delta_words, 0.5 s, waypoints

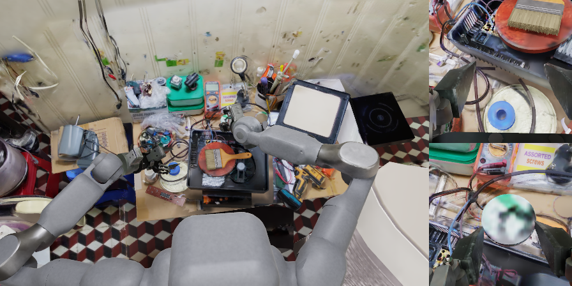R 70 1146 642, -17 81 56, 93 -6 37, 52. L -148 1119 466, 66 63 41, 43 12 -89, 67. Camera 1322, 1 90 43, 100 -1 0

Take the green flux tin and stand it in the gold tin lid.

R left 56 up 28 near 88 tipaway 5 ccw 33 tipright 4 close 12 L right 39 up 23 away 22 tipaway 4 cw 22 tipleft 1 open 1
